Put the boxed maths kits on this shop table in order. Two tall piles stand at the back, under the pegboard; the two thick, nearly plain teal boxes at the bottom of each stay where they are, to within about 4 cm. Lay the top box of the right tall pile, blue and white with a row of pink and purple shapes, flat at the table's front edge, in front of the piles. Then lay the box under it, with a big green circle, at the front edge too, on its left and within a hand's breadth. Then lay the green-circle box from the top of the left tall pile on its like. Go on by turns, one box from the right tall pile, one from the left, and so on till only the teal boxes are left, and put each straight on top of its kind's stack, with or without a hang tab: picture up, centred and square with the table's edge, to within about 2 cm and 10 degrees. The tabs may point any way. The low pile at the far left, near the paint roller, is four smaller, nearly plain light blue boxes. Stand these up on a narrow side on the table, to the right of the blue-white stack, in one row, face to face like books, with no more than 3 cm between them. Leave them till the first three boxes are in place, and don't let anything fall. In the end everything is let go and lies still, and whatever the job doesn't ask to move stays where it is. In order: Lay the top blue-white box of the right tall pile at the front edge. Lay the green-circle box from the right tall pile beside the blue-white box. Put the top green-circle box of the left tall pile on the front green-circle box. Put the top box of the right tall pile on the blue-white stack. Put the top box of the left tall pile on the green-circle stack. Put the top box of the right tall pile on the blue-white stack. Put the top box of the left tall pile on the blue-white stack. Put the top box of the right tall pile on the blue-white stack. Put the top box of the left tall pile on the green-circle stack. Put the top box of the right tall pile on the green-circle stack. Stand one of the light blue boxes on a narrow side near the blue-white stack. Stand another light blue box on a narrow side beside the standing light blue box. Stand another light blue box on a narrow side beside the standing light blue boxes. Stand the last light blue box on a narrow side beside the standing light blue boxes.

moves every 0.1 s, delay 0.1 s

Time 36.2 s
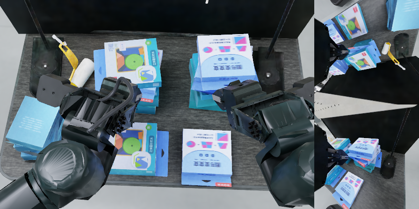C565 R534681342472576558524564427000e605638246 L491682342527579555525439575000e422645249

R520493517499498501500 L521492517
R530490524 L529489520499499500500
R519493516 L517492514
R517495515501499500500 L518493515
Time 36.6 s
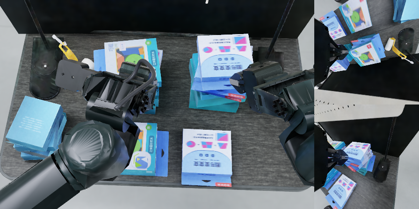C565 R543678349471577557525564427000e608634247 L499679348526580554523440577000e431644256

R521496518 L521495519500499500500
R529494523e502494505 L526493520500499500500
R518496516500500500500e499497504 L518494514
R513500512 L515497512
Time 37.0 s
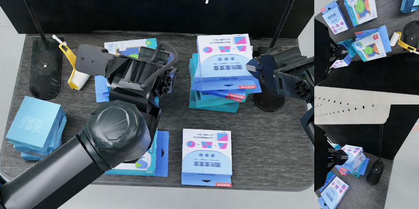C565 R552676356470576558526564428000e609631249 L507677355525580554522441578000e440641262

R512501511 L514500513
R513501511 L514500511
R510500509 L511500509e509488512
R507500507 L509500507e506488512
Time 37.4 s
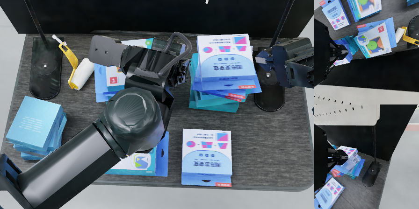C565 R557677361470576557526564428000e609630251 L513677359525580554522441578000e446639265

R505500506500499500500 L506497507
R504500505 L505498506
R504500505 L506499505500499500500
R503501504 L506500505
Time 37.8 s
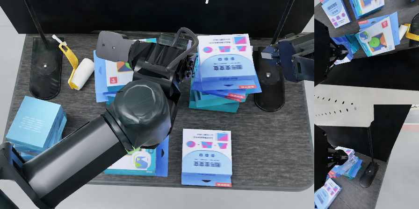C565 R560677363470577557526564428000e609629252 L515677362524580554522441578000e448635268

R503501504 L507500505e504490508
R501501502 L504500503e499490508
L499497503
R497501499 L497498502
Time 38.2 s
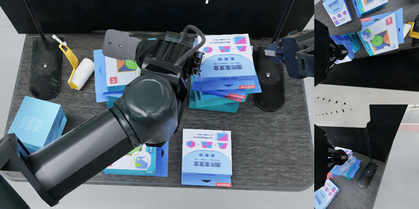C565 R562677365470577557526564428000e609628253 L518678363525581554521441578000e450633270

R497501499 L498499501
R498501499
hold
hold
